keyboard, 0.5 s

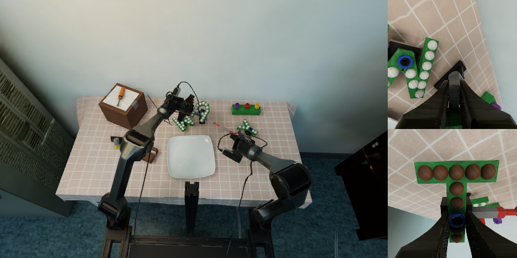R 270 905 513, 33 78 53, -84 -1 55, 20. L -2 916 711, 29 85 44, 47 -53 71, 12. Camera 1019, 2 84 54, 100 -2 0

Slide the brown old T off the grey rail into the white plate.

R> d16 s10 x1 L> a1 x12
